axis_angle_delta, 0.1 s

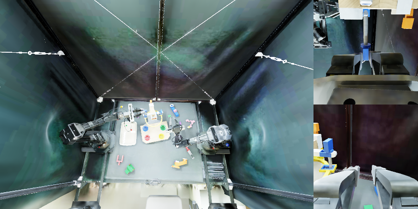R 157 -128 223, 98 19 -1, 19 -98 7, 17. L 183 102 307, 21 -98 2, 98 21 -1, 9. Camera -218 19 1240, 44 -2 -90, 1 -100 2

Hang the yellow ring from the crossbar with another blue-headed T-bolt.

right position: 0.0 0.0 0.0; rotation: 0.93 0.28 -0.22 0.1; gripper: 1.7
left position: -0.2 0.1 0.0; rotation: -0.84 -0.54 -0.01 0.1; gripper: 0.0
